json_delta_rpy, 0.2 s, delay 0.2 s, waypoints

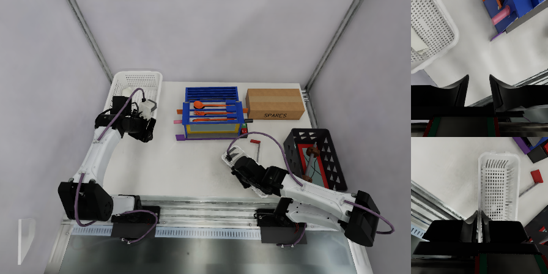R 152 -138 84, 51 31 -80, 65 -75 13, 7. L 297 271 182, 50 -28 -82, -49 -87 0, 51. Camera -171 2 960, 51 2 -86, 3 -100 0

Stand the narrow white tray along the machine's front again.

{"right": {"position": {"x": 20.6, "y": 55.3, "z": 12.7}, "rotation": {"roll": 3.0, "pitch": -0.9, "yaw": 25.4}, "grip": 0.00}, "left": {"position": {"x": -4.1, "y": -1.3, "z": -1.2}, "rotation": {"roll": -0.5, "pitch": 0.8, "yaw": -0.2}}}
